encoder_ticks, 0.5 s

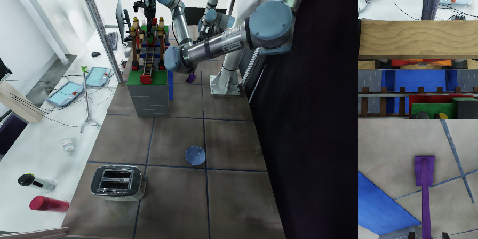R joints 13 -55 133 -269 -85 21, 278 -136 238, 30 57 -76, -88 47 0, 37. L joints -55 -169 -79 -60 -117 -54, 642 11 467, 18 1 -98, 7 -100 0, 25. Camera 384 1118 1019, 2 -57 -82, -100 -5 1
2198,1427,3560,-1007,1080,2286,37,1422,121,1146,1364,716,1432,25

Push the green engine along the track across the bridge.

2198,1427,3560,-1007,1080,2286,37,1443,71,1214,1337,728,1414,25
